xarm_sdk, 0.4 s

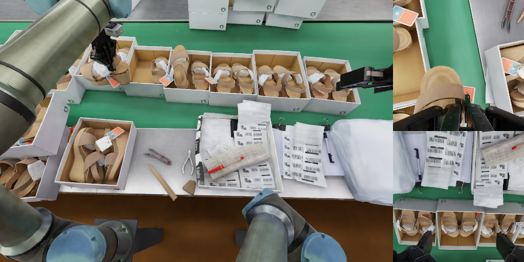R 373 -376 406, 46 0 -89, 2 100 1, 87. L 597 345 247, -17 5 -98, -96 22 17, 6. Camera 68 -3 757, 46 2 -89, 3 -100 -1
right.set_servo_cartesian([373.2, -375.7, 406.0, 179.2, 27.5, 178.4])
right.set_gripper_position(847)
left.set_servo_cartesian([596.8, 345.2, 247.4, 170.1, 0.4, -103.3])
left.set_gripper_position(56)

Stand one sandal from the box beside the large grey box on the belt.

left.set_servo_cartesian([563.8, 352.9, 164.4, 170.5, -0.1, -93.1])
left.set_gripper_position(0)
